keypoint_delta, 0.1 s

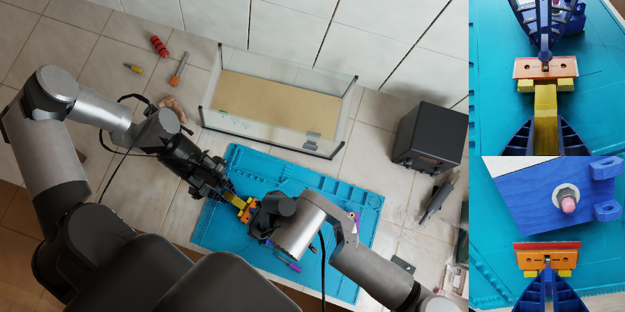R 53 1002 136, -22 96 18, -57 2 -82, 6. L -12 1042 181, 65 61 -45, -57 0 -82, 21. Camera 1055, 0 96 27, 100 0 0

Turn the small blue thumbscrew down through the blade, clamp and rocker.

R500505501496499494503499504 L500500500512500517488500483
